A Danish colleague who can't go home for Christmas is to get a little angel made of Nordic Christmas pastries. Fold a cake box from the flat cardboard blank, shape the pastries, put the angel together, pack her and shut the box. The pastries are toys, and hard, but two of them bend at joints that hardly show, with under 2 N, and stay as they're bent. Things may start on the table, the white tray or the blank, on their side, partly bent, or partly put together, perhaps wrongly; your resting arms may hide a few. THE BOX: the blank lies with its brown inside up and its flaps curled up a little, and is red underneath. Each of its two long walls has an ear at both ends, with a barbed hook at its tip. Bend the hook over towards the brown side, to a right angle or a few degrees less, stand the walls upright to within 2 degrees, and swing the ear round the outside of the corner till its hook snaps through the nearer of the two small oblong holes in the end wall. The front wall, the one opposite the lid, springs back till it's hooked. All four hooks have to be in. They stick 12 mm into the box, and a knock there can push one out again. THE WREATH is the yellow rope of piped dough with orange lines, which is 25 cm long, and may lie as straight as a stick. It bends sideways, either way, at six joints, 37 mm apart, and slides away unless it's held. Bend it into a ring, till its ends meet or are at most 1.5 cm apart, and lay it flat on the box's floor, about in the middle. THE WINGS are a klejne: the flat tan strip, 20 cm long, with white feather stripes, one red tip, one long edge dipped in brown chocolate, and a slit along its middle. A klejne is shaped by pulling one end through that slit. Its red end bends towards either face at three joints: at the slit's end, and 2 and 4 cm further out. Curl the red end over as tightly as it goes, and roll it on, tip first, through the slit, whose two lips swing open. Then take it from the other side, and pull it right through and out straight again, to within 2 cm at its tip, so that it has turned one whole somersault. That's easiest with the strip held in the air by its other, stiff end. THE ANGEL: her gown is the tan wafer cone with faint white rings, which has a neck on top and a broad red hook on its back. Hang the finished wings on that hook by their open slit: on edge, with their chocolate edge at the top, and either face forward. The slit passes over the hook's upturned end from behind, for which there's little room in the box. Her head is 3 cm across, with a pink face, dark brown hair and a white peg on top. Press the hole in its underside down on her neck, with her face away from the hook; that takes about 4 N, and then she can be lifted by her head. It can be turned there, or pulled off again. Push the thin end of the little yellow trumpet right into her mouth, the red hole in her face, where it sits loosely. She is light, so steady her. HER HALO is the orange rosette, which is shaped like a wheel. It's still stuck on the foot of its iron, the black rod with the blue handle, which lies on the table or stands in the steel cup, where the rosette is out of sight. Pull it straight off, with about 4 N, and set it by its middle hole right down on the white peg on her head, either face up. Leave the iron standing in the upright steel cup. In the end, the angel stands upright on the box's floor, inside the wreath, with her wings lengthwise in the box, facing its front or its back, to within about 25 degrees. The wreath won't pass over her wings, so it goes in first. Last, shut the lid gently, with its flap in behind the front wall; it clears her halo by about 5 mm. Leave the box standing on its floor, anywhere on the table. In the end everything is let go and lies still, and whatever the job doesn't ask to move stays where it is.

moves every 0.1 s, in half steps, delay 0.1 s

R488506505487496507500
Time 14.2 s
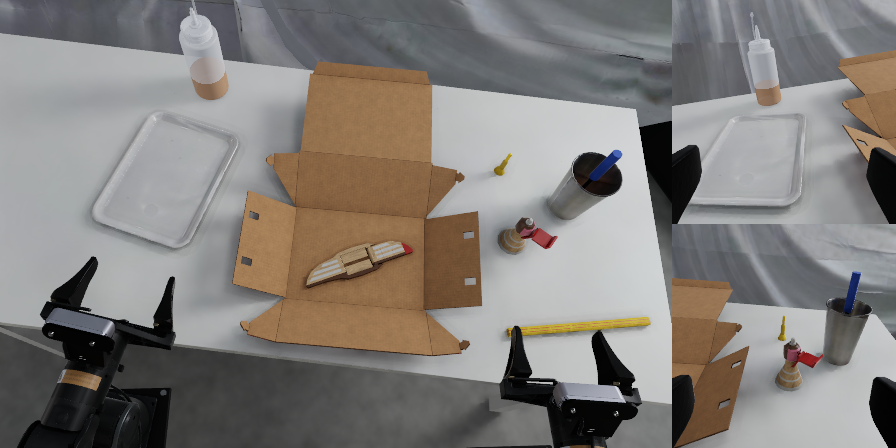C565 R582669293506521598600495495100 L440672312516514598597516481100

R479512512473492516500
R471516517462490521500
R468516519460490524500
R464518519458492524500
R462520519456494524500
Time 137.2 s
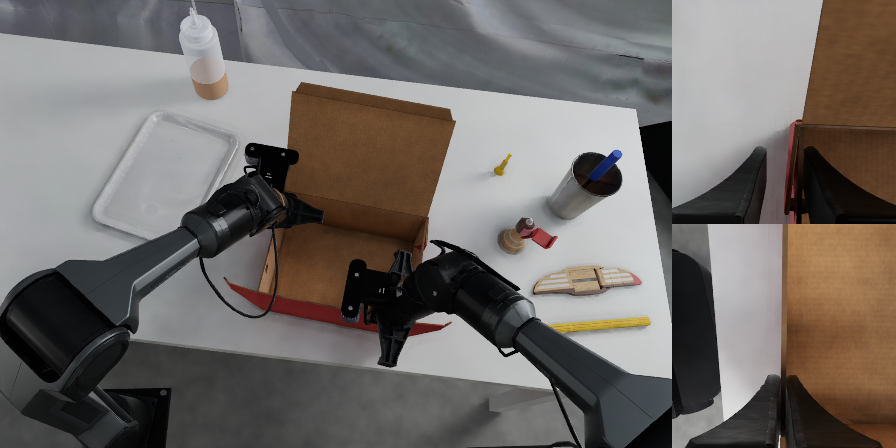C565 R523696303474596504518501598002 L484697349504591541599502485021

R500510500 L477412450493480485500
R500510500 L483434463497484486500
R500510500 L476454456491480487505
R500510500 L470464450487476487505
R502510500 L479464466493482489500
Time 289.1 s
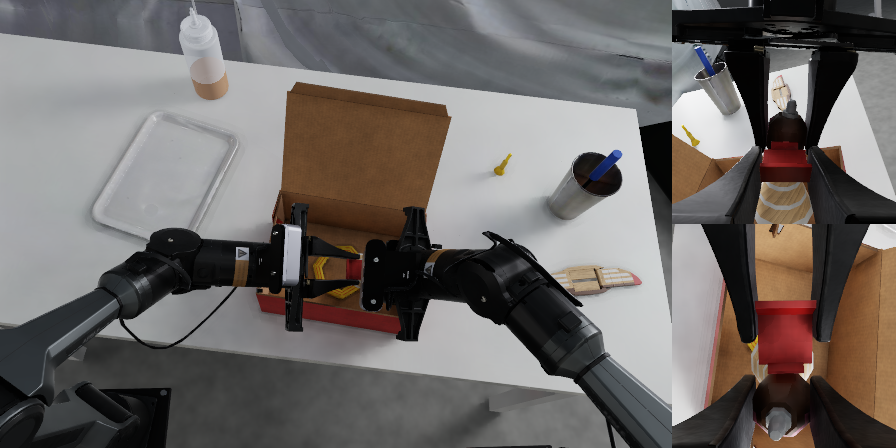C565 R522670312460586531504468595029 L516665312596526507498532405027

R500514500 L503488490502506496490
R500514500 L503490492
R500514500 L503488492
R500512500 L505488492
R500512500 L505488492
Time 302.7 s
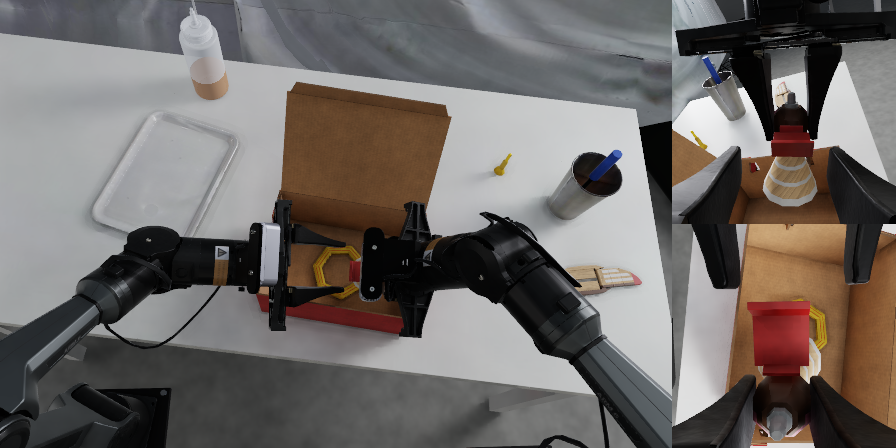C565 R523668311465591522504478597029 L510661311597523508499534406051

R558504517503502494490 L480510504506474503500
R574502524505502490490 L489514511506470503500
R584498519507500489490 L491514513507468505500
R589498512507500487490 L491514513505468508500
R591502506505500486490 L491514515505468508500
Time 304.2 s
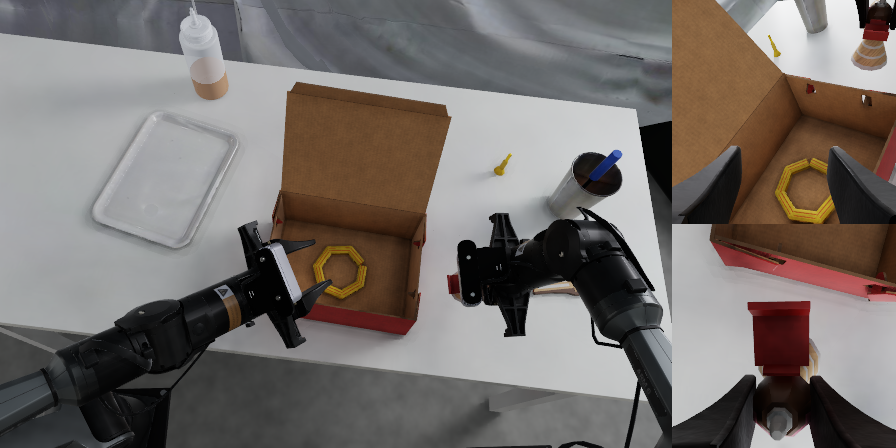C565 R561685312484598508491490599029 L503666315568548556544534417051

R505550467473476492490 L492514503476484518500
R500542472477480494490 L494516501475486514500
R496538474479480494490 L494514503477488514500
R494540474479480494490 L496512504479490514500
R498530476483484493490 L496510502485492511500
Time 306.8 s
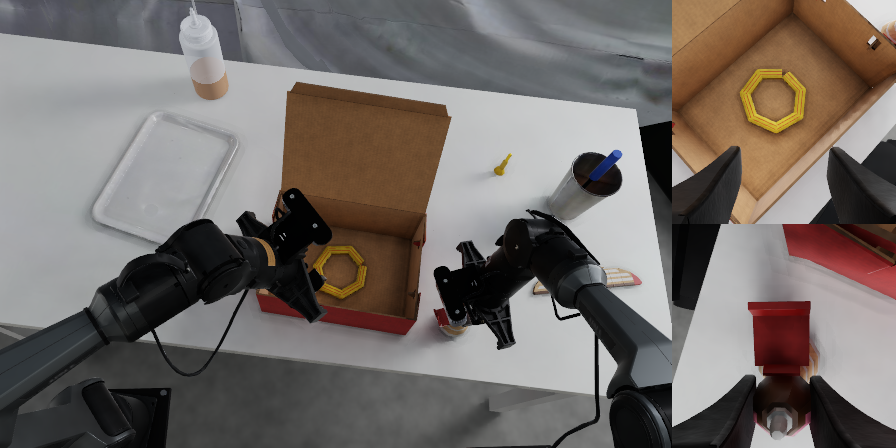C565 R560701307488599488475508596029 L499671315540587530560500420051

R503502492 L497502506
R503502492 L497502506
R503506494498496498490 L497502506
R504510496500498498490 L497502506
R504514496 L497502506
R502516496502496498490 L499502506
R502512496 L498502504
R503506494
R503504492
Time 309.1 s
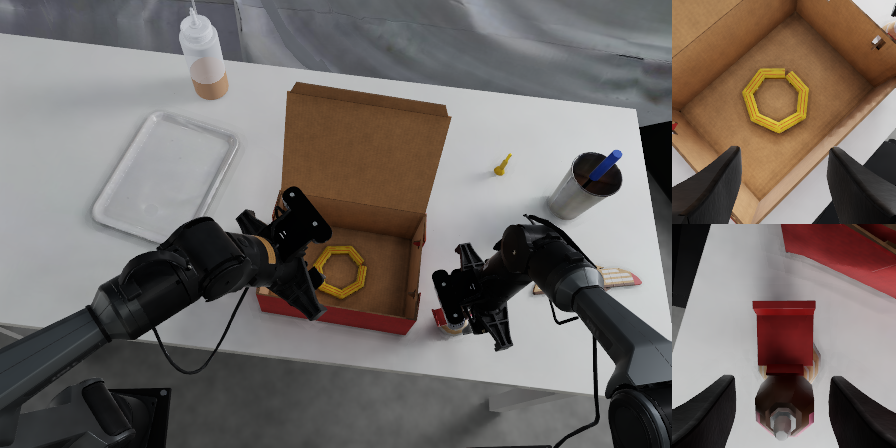C565 R560703307488599490474506596054 L499671315539587530560500420051

R502500496
hold
R502500496
R502500496
R502500496
R502472496
R502444496
R502424500502502500500
R502416504506506501500
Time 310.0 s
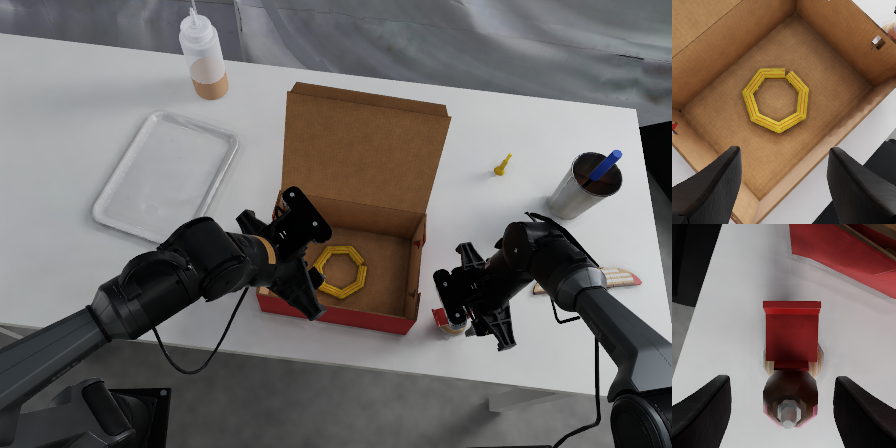C565 R560699306488599489473507596057 L499671315539587530560500420051

R505428512518516502500
R508438519526524504500
R513446529535530505500
R515452535539534507500
R516456541541536508500
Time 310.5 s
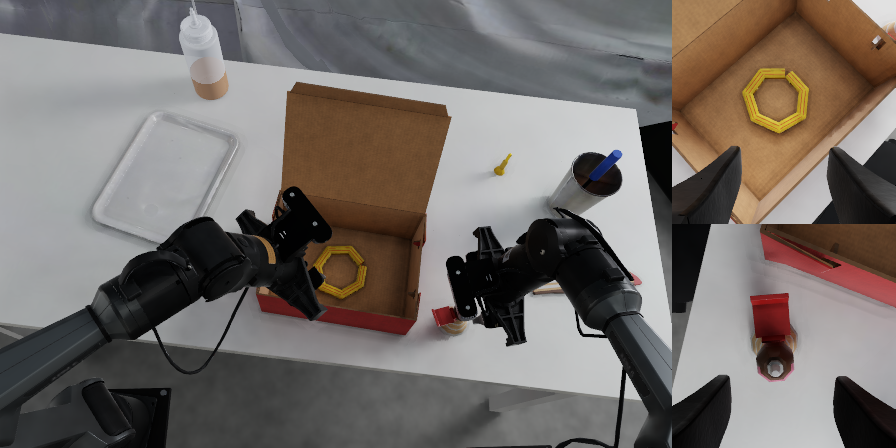C565 R560687309486599504483493598057 L499671315539587530560500420051

R518456541539536511500
R518456543539538513496
R518456545539538513500
R516456545538540517500
R516456547538540517500
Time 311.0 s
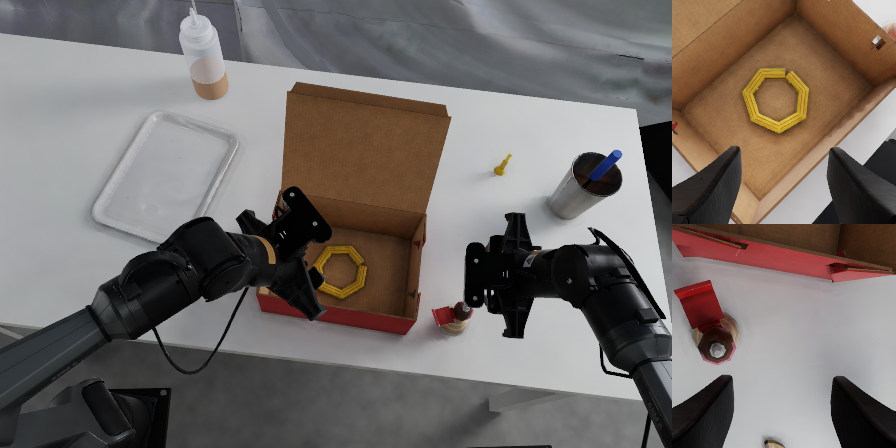C565 R563680317485593532507468595054 L499671315539587530560500420051

R518456547536540519500
R518456549536540521500
R521458550536540523495
R521460550534542525495
R521462552535542527500
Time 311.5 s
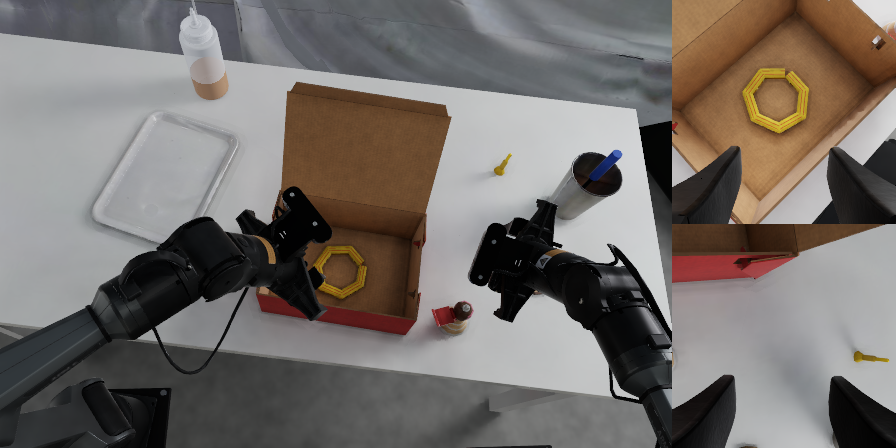C565 R567674325486582556533451581051 L499671315539587530560500420051

R523464552533542527500
R525468554533542529500
R525472556531540529500
R527482558529540532494
R529490560527540532494
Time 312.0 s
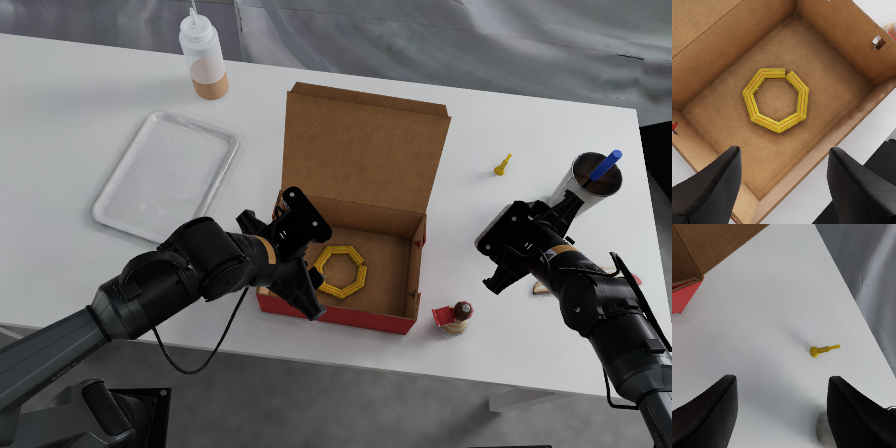C565 R570670335491567574560445558049 L499671315539587530560500420051

R531498559525540532495
R531502559525540534500
R532510561525538534500
R534516561525540534500
R536526563523540536495
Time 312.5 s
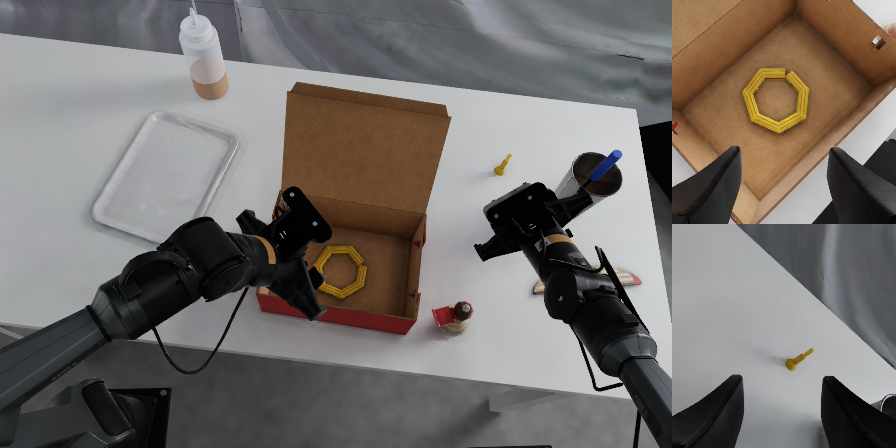C565 R575672347498554584582453533043 L499671315539587530560500420051

R534534565523538538495
R532542565523536536495
R530546564525534534500
R524530548520524524500
R524530548522524524500
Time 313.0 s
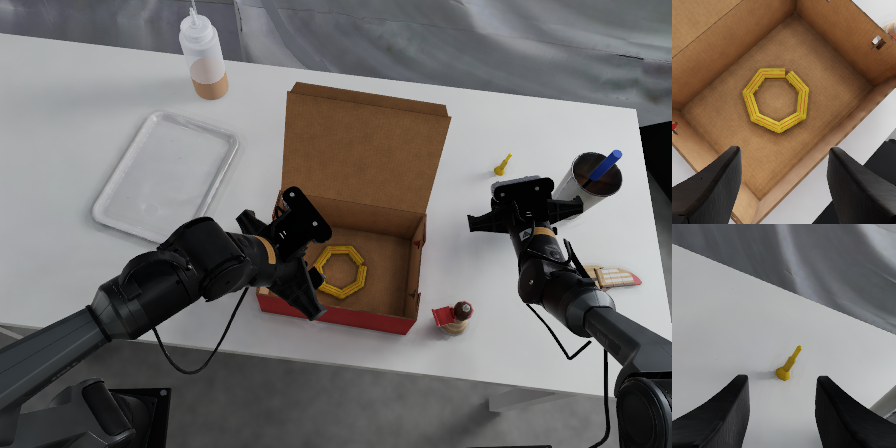C565 R581684358508545589595471506037 L499671315539587530560500420051

R525534552522524524500
R523538552522522524500
R523544550522520524500
R522540546522518522500
R520536542522516518500
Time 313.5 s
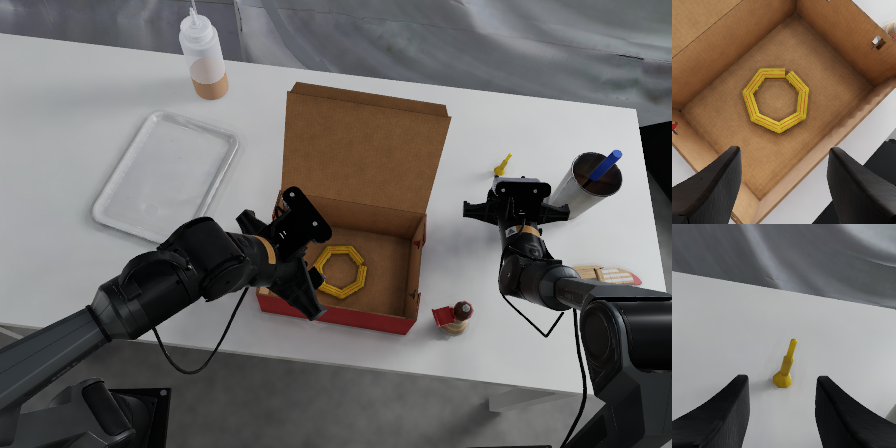C565 R585695366515538591598485490037 L499671315539587530560500420051

R515526537519514514500
R513516531517512511500
R512510525515510511500
R512506521515508509500
R510504519513506507500
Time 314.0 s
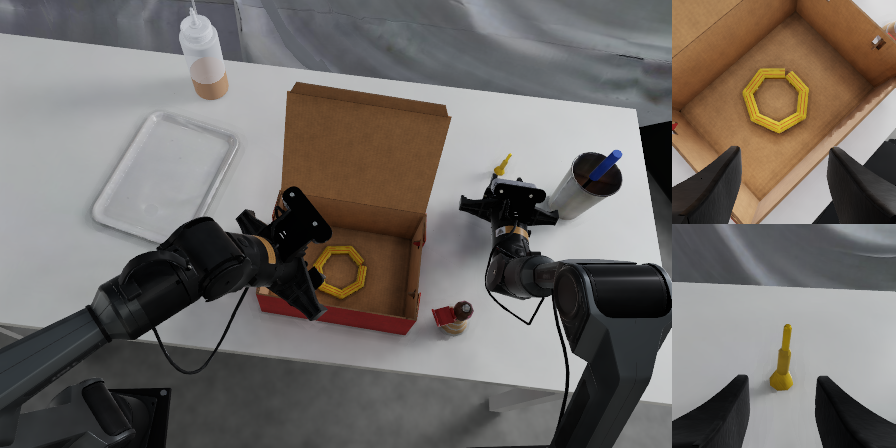C565 R587704371519533592598494482037 L499671315539587530560500420051

R508502517512506505500
R508500517510504505500
R510500517510506505500
R509500515511506507500
R505494514510504505500
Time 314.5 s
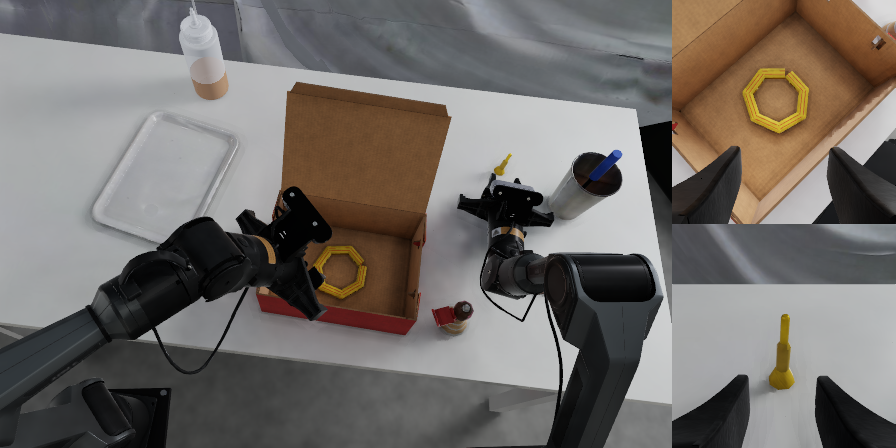C565 R588707374520530593598498479037 L499671315539587530560500420051

R505490510508504503500
R505486510508502501500
R507486507506502501500
R507486507506502501500
R505488508506502501500
R505488508506502501500
R505486508506502501500
R505486508506502501500
R505486508506502501500
R505486508506502501500
R505486508506502501500
R505488506506502501500
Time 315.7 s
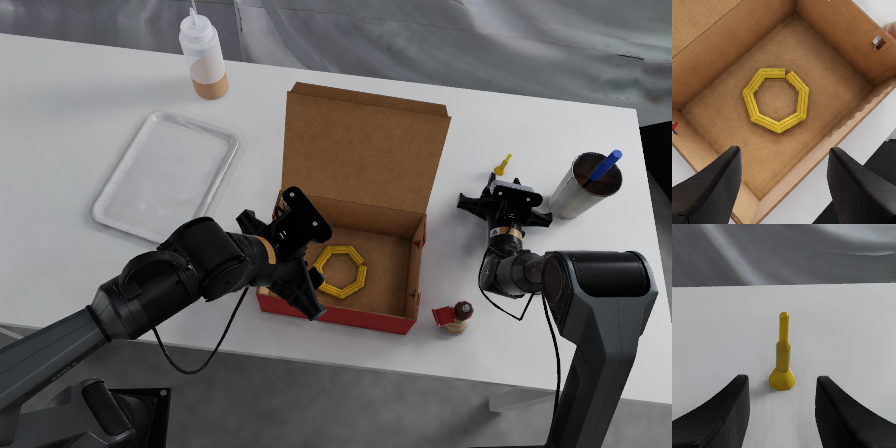C565 R588708374521529594598500479037 L499671315539587530560500420051

R504492504
R502496502
R502498502
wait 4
R505504516
R508508527
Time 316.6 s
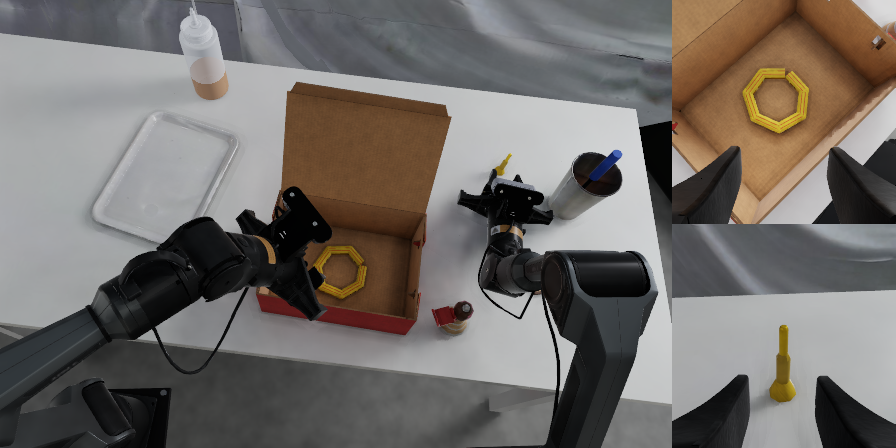C565 R588706376521526594598501478037 L499671315539587530560500420051

R508508525
R508512521496500500493
R506514520496500498493
R504514520
R503512514
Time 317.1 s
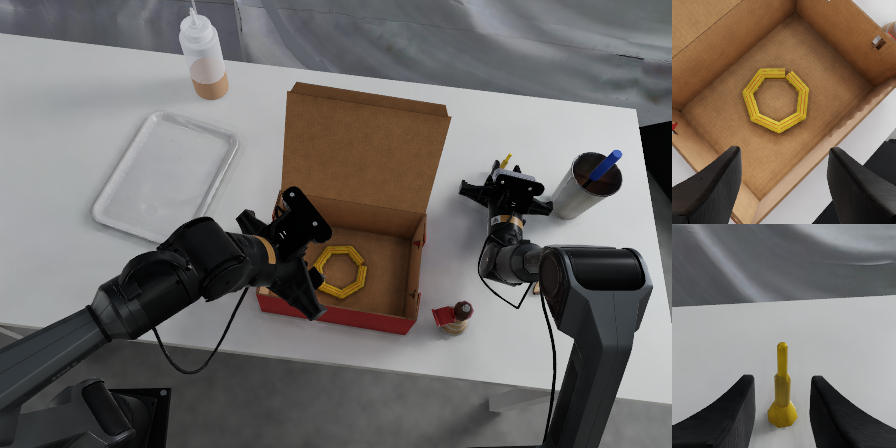C565 R589707381522525594597502477030 L499671315539587530560500420051

R505510512496500498494
R505510514496500498494
R505510516
R505512514
R505510508
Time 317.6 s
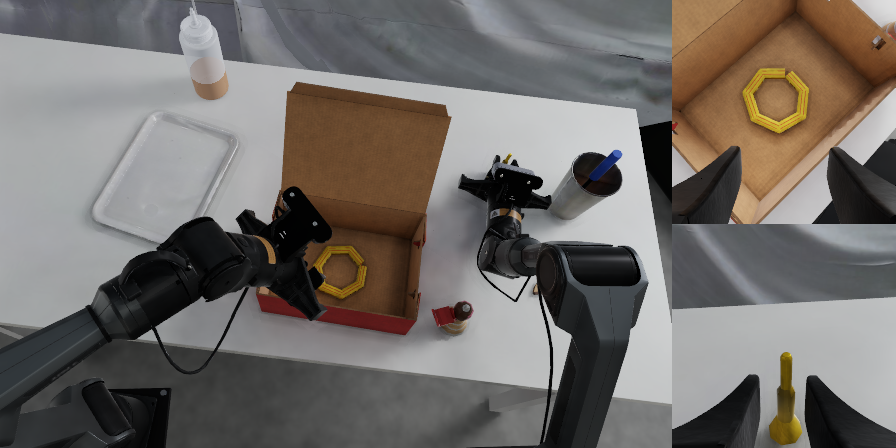C565 R590708384522525594597502477025 L499671315539587530560500420051

R504508502
R502508500
R502506498
R502506498
R502506498
R502506498
R502506498
R502506500
hold
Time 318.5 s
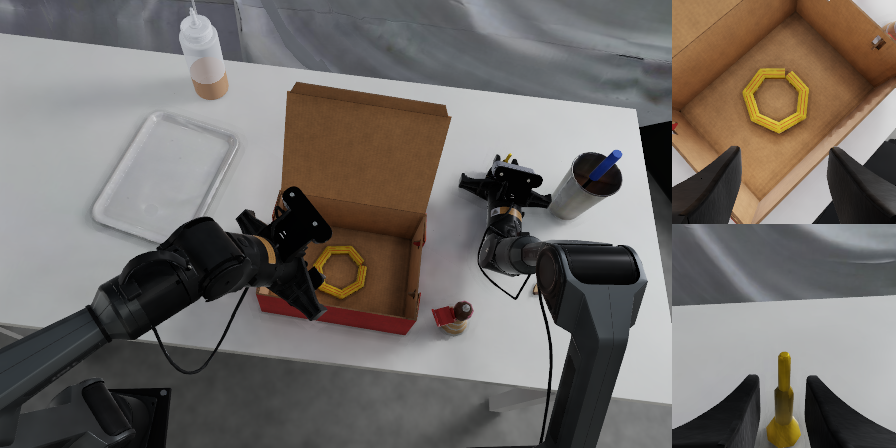C565 R590708385522526594597501477025 L499671315539587530560500420051

hold
hold
hold
R500500500500500500492
R500500500500500500492
R500500500500500500487
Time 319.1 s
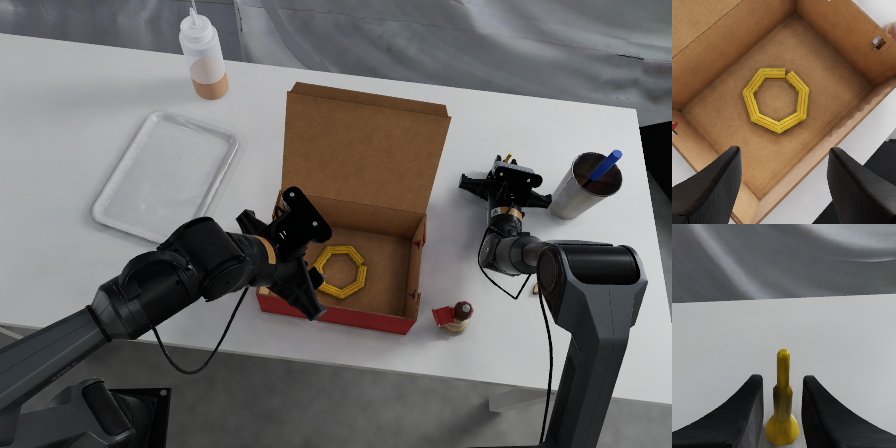C565 R590709385522526594597501477020 L499671315539587530560500420051

R500500500500500500489
R500500500500500500491
R500500500500500500493
R500500500500500500493
R500500500500500500495
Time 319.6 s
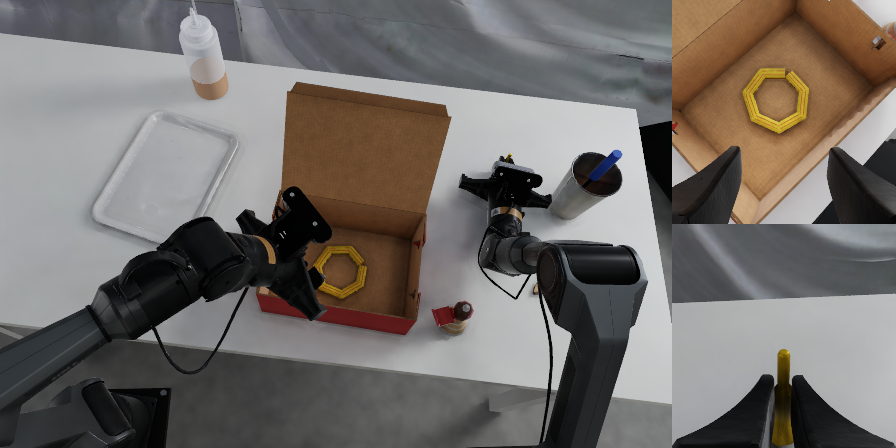C565 R590709385522527594597501477009 L499671315539587530560500420051

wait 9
R499482494496498500491
R499464490492498503491
R495470470478494506491
R494478454469492509491
R491492441459490510491
R488502433455488510491
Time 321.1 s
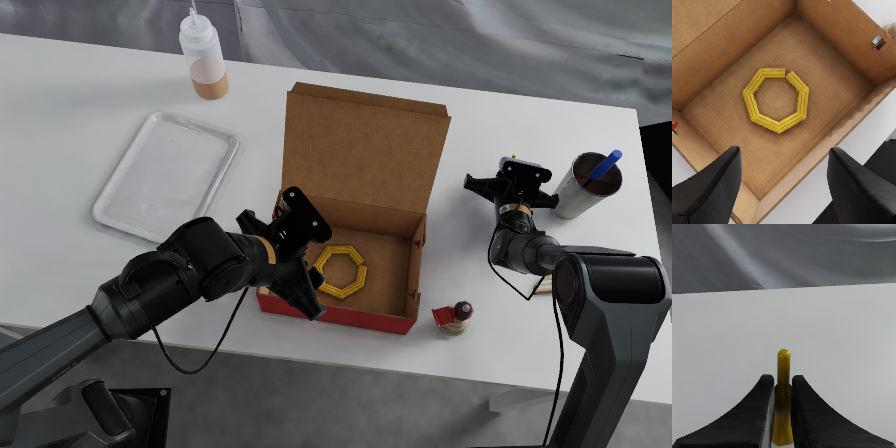C565 R590706379518542589598502480009 L499671315539587530560500420051

R486504429453488510491
R486504427453488508491
R488504429453488508491
R488506431452486506491
R488506433452488506491
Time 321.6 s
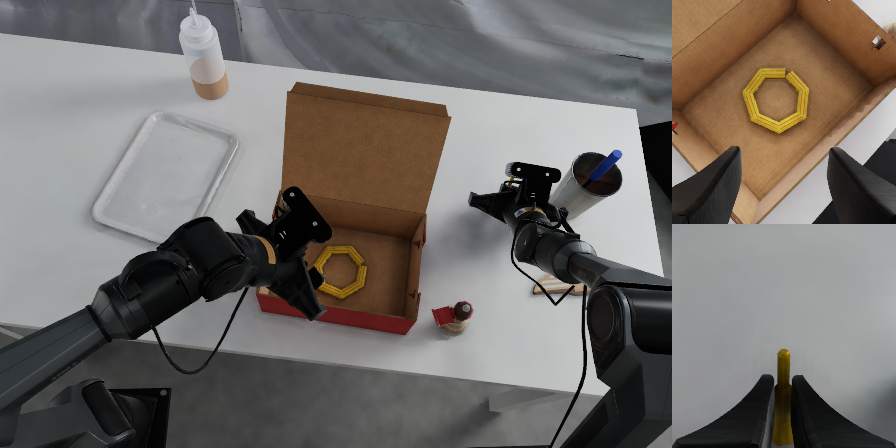C565 R588707367508567573599502486009 L499671315539587530560500420051

R489502439454488506491
R490496453460490506491 L530498495498506502500
R495494464464494503491 L559498491496510504500
R497494468468494501491 L581496487497514506500
R496494478480496500491 L563498486496510504500
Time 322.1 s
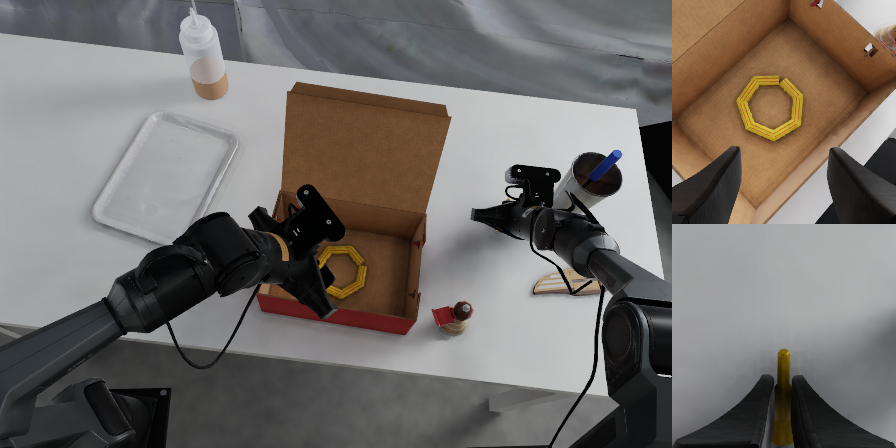C565 R586709356500587550600504493009 L505671316539588528558500418051

R496494482480494500491 L561504485496510504500
R497494486478494500491 L569508484497510506500
R495496484474492500491 L583512483497514506500
R497502486478494500491 L559510485497510506500
R497508486476492498491 L559514485497510506500
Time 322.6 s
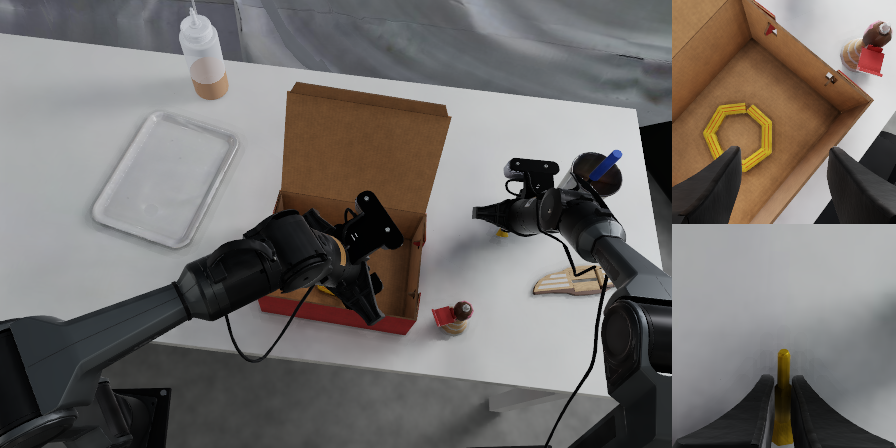C565 R585708353498594535600504496009 L521673314538590523550501414051

R499508488474492498491 L565518484497510506500
R497508490470490497491 L579522483497514506500
R497506490478492498491 L557518485496510504500
R497506494476492498491 L555522485497510506500
R498508500474492496491 L563528482497512506500
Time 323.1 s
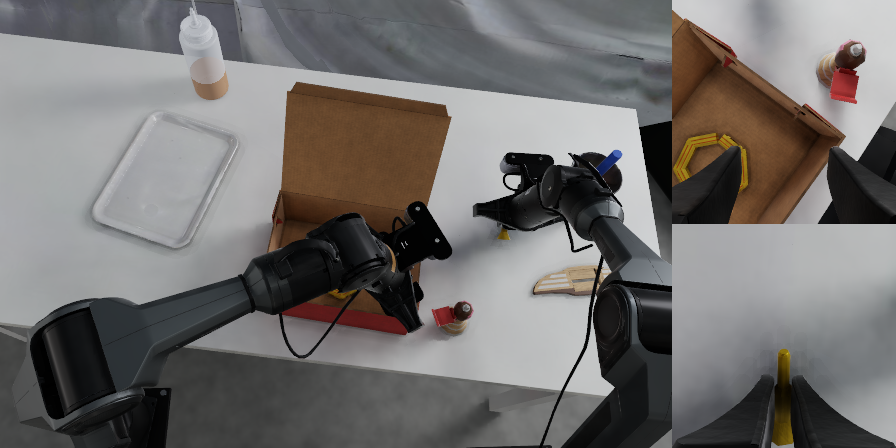C565 R585709352497598521600503499009 L532677313536592519545501411051

R496508504470490497491 L574534479497514506500
R496506498478492496491 L555526481496510504500
R496506500480492496491 L553530481496512504500
R496508504482492496491 L555530483496512504500
R497508508482494496491 L559532481496512504500
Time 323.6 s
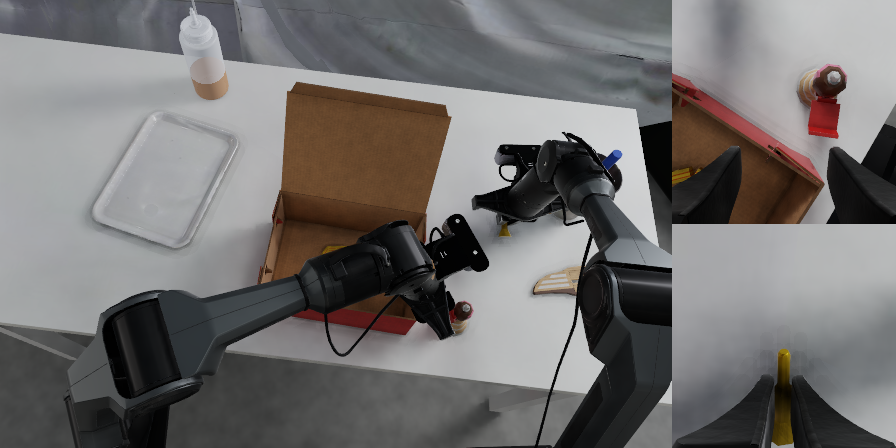C565 R586710355498600507600502503009 L544683312533593516539501408051

R496508504484494495491 L552532479496510504500
R496508500488496497491 L542526478496510504500
R498510496494496499491 L534520481496508502500
R498510496 L526516482496508502500
R498508496 L523512484496506502500
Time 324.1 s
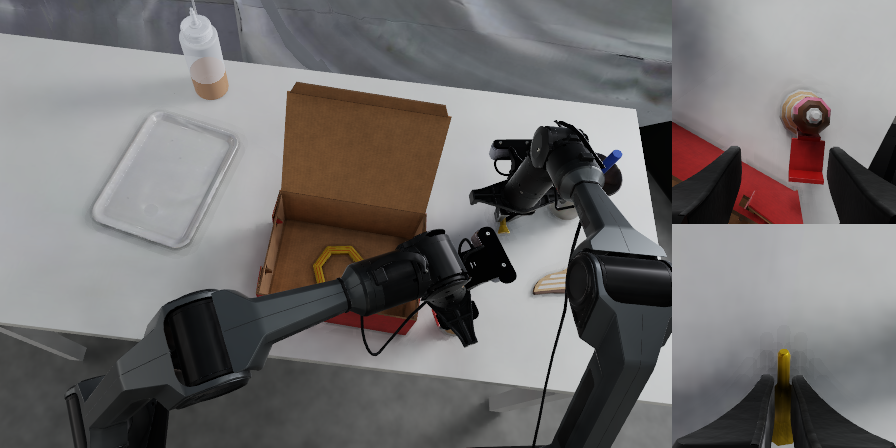C565 R586712356499600499600501505009 L554690311531594513534501406051

R495508494 L519510484498506502500
R495510494 L519508482
R497510494 L517508482
R497512494 L517508484498504500500
R498510496 L513506485
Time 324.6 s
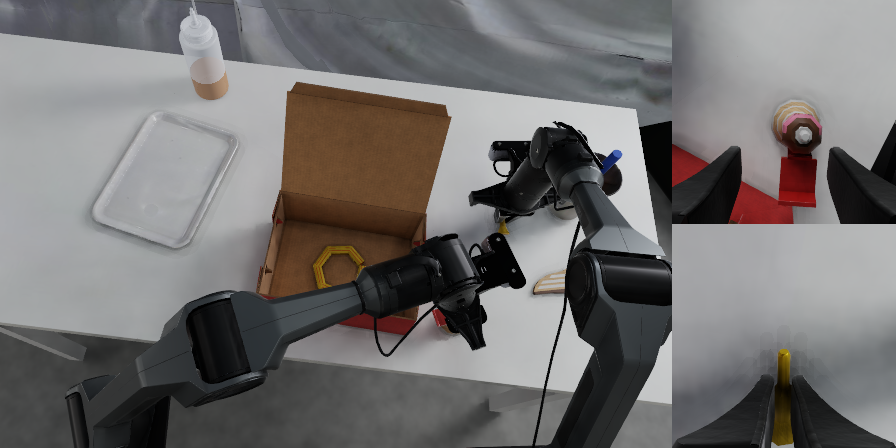C565 R586713356499600499600501506009 L557693310531594512532501405051

R496508496 L509502487
R496506496 L505498486
R496504496 L503496488
R498504496 L503496486
R498504496 L503496486
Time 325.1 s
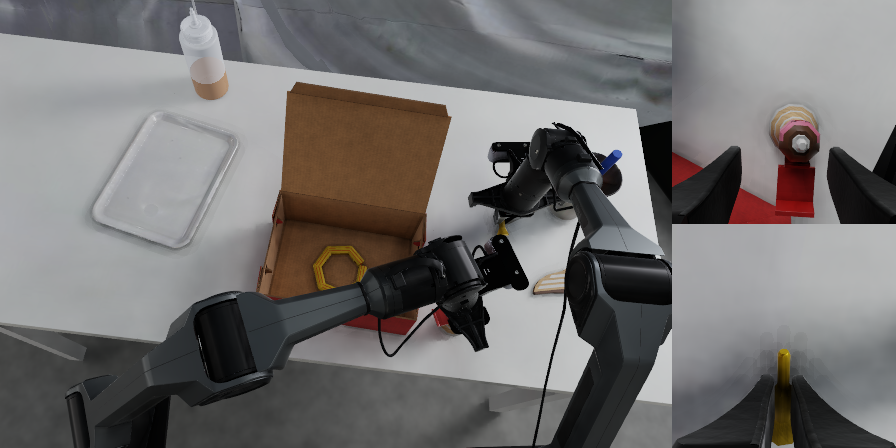C565 R586713356499600498600501506009 L558694310530595512532501405051

R498504498 L503498488
L503498488
L501498488
L501496488
L501496488
L501496488
L501496488
L501496488
L501496488
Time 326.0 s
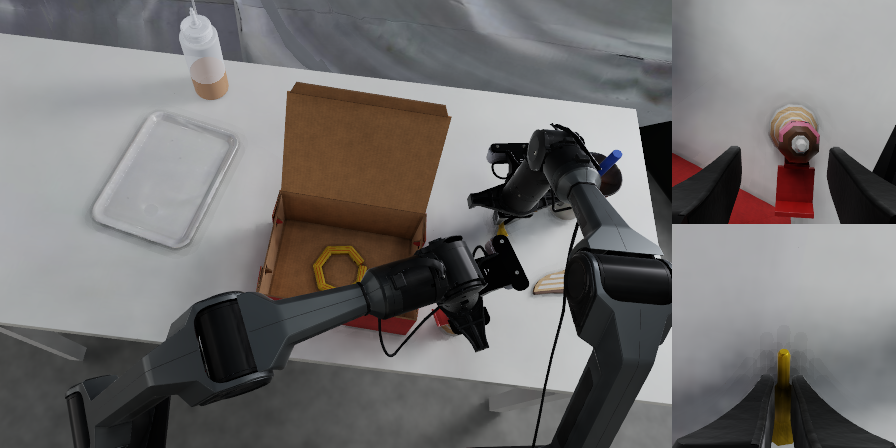C565 R586714355499600498600501506009 L558694310530595512532501405051

L501496488
R500500500498500500517 L501496488
R500500500498500500517 L501496490
R500500500498500500513 L501496494
L502496496
R500496502 L500496498
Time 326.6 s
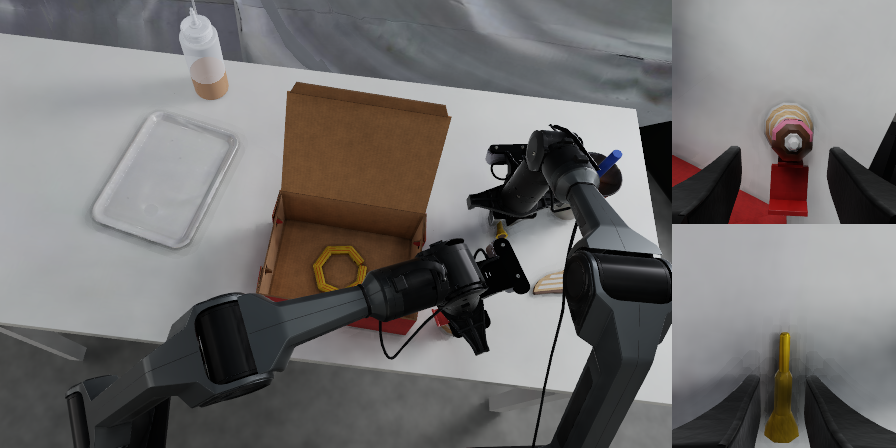C565 R585714355499600498600501506025 L559694309530595511531501405051

R500496502 L500496498
R500496502 L502496498
R500496502 L502496498
R500492502514502501500 L502496498
R502490502530502501500 L500496498
R502484502542504502500 L502496498
R501476510549504504500 L502496498
R503472514551504504500 L500496498
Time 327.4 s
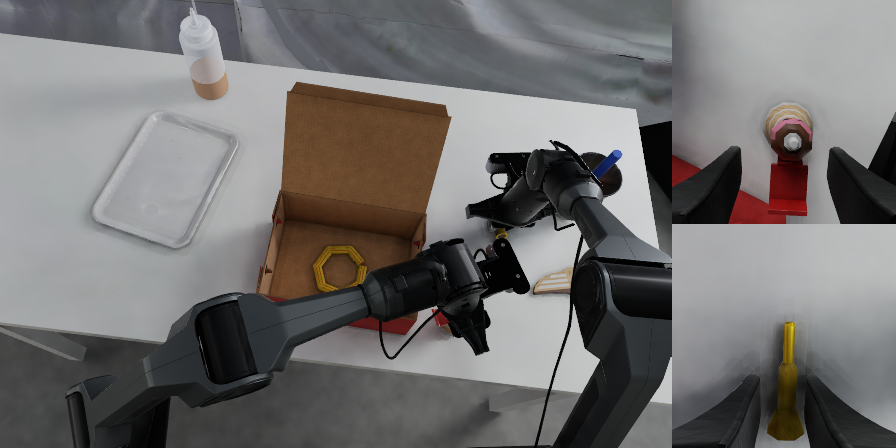C565 R585715353499600510600500507025 L559694308530595511531501405051

R505472514553504503500 L500496498
R507474513538504503500
R507478513522504502500
R507480513510504501500
R505482510506502501500
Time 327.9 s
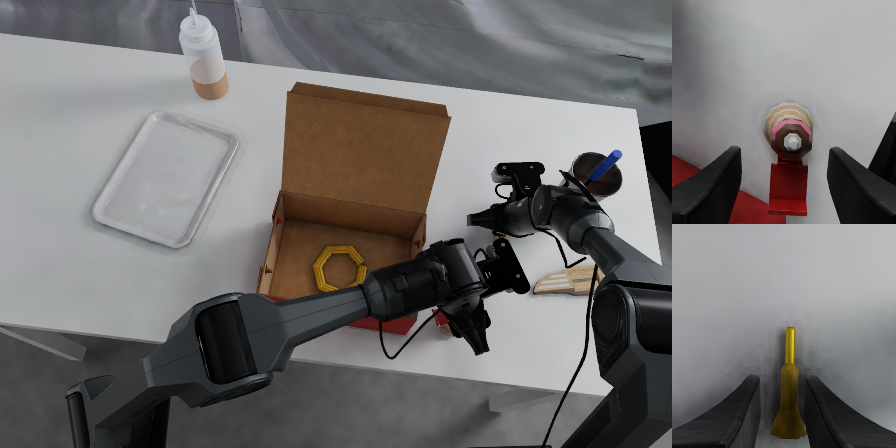C565 R585713354498595532600500506025 L559694308530595511531501405051

R505484508506502501500
R505484508506502501500
R507484507506504501500
R507484507506504501500
R507484505504504502500
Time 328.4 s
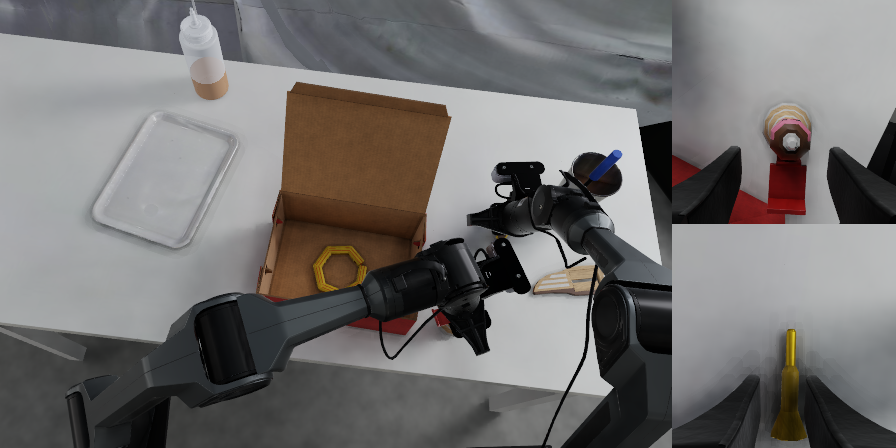C565 R585713354498594533600500507025 L559693308531595511531501405051

R507484505504504502500
R507484505504504502500
R507484505504504502500
R507484505504504502500
R507484505504504502500
R505486506
R502492504
R500496504
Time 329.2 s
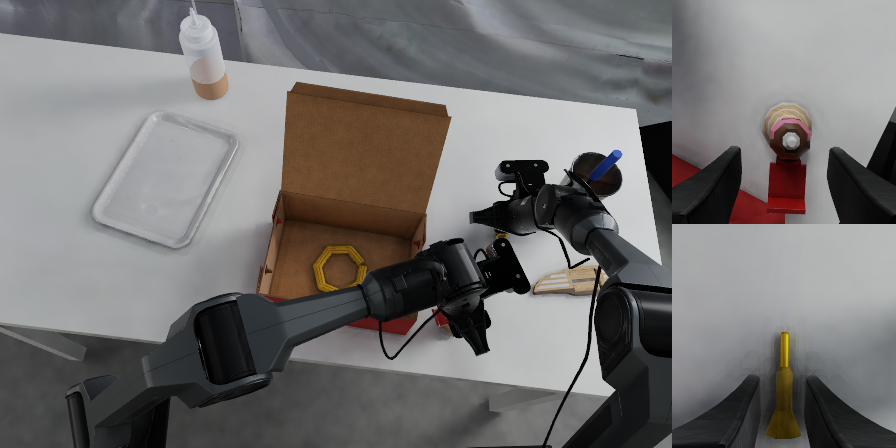C565 R585712355498594534600500505025 L559694308530595511531501405051

R500496502
R500496502
R500496502
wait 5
R500508500 L506514499500502500500
R502514498 L512526497500504500500
R502516498 L512526497
R502520500 L512532501
R500524500 L512532503
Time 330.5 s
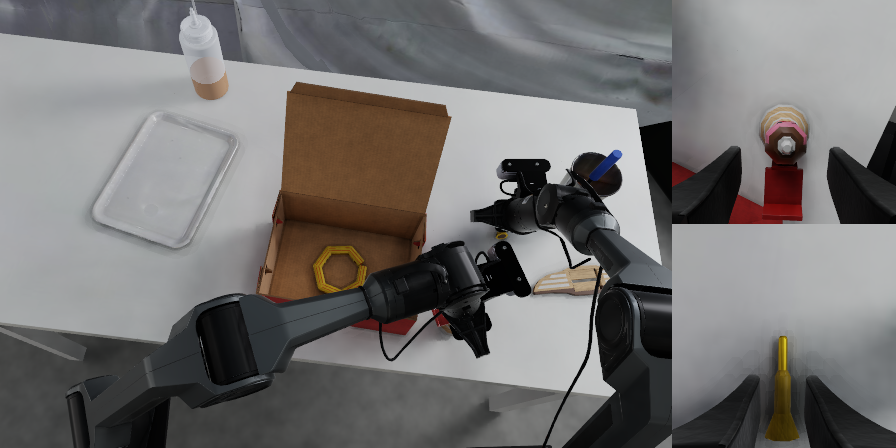C565 R586711355498594535600501505025 L559695308531595510530501405051

R500528500 L512530505
R500526498 L508524503
R500522498 L508522503
R500518498 L510522503
R500518498 L510524505
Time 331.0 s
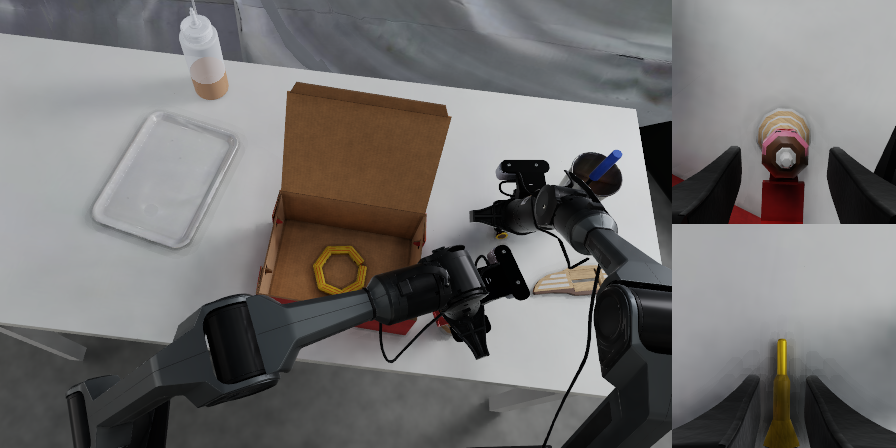C565 R586713356498593535600501504025 L560699308531595510530501405051

R500516498 L510526503
R500516498 L508520503
R500514498 L508512503
R500510498 L506508503
R500510498 L506508503
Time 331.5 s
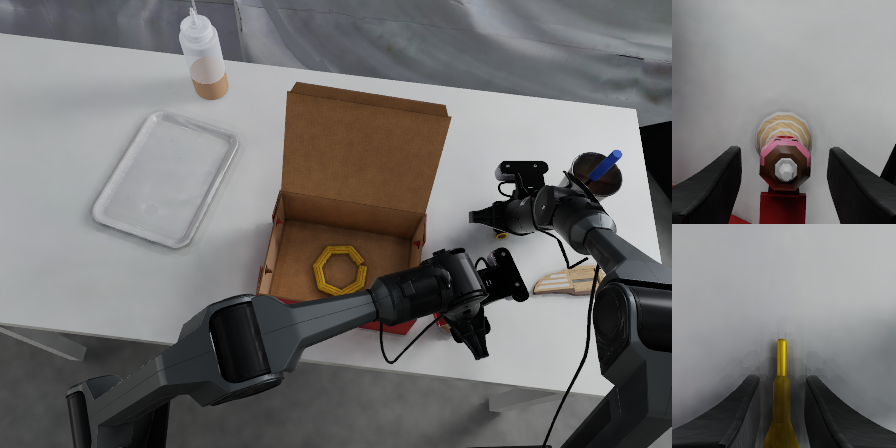C565 R586714356498594535600501505025 L561701308530595510530501405051

R500510498 L506506503
R500510498 L506506503
R500510498 L506506501
R500510498 L506506503
R500508498 L506506503
R500506498 L506506501
R500504498 L506506503
L506506503
L506506501
L506506503
L506506503
L506506503
L506506503
L506506503
L506506503
L506506503
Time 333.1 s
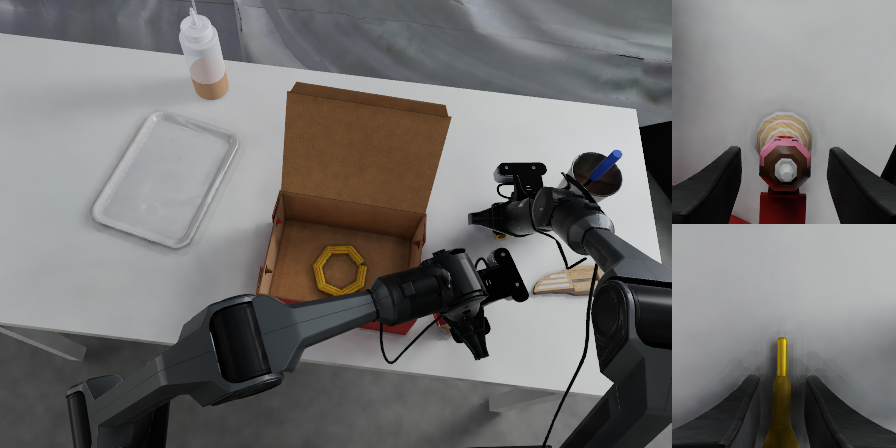C565 R586715356498594535600500505025 L561702308530595510530501405051

L506504501
L504500502
hold
hold
hold
R500498500500502500475 L502498502502500498460
